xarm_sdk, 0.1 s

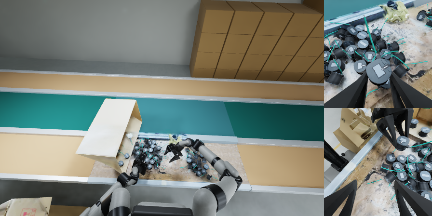R 399 -36 146, -43 65 -63, 83 55 0, 61. L 382 115 99, 71 -41 -56, -50 -87 1, 35. Camera -71 9 1165, 68 1 -74, 4 -100 2
right.set_servo_cartesian([399.3, -35.8, 146.3, 179.9, -51.3, 123.7])
right.set_gripper_position(575)
left.set_servo_cartesian([382.3, 115.3, 99.3, 178.8, -55.7, -28.7])
left.set_gripper_position(331)

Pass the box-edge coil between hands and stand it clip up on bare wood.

right.set_servo_cartesian([399.5, -35.7, 146.5, 179.9, -51.3, 123.7])
right.set_gripper_position(569)
left.set_servo_cartesian([378.7, 87.0, 111.4, 179.8, -56.6, -38.3])
left.set_gripper_position(0)
